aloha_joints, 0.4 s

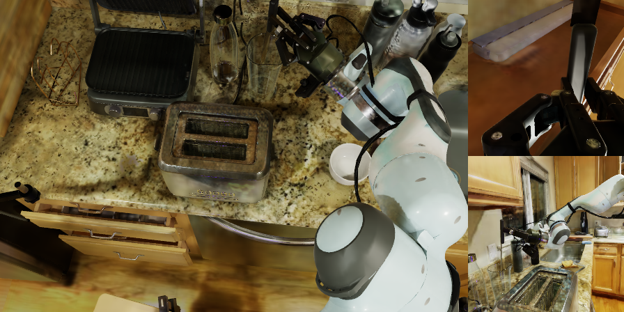R joints -52 51 46 -94 83 102 -144, 733 62 355, 36 86 36, -90 42 -11, 20. Camera 93 -14 1056, 40 11 -91, 26 -97 0
[-0.899, 0.895, 0.811, -1.643, 1.451, 1.787, -2.509, 0.23]

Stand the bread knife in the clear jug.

[-0.760, 0.959, 0.728, -1.503, 1.361, 1.883, -2.376, 0.00]
